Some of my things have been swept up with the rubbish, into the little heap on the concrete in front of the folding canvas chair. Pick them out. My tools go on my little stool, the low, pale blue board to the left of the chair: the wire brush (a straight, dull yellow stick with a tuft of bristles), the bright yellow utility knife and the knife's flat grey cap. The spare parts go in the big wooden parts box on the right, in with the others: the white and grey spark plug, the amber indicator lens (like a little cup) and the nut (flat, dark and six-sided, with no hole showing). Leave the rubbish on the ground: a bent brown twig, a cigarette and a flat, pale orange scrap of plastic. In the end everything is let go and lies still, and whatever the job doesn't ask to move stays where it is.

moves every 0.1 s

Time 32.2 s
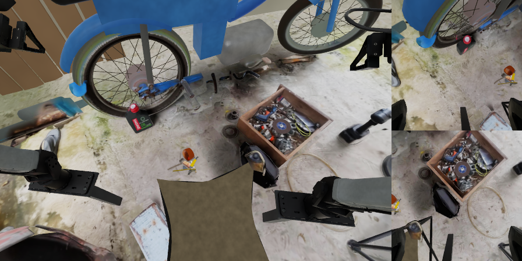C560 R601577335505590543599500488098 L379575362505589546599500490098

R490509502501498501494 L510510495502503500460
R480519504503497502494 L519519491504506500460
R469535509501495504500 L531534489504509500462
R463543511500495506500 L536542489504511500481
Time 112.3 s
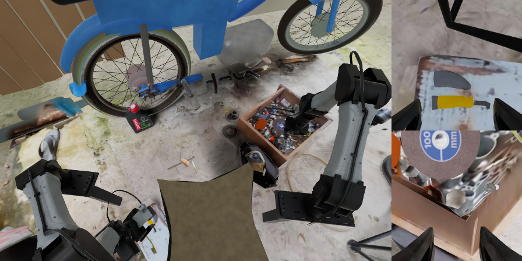C560 R615709366503599511593501464044 L438724266535587534571499429070

hold
hold
hold
hold
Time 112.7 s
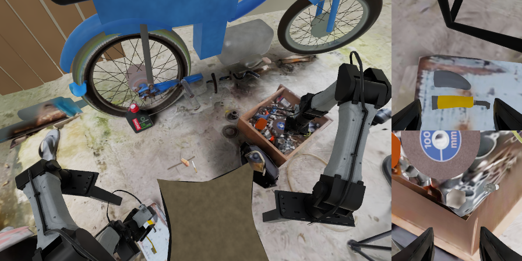C560 R615709366503599511593501464044 L438724266535587534571499429070

done
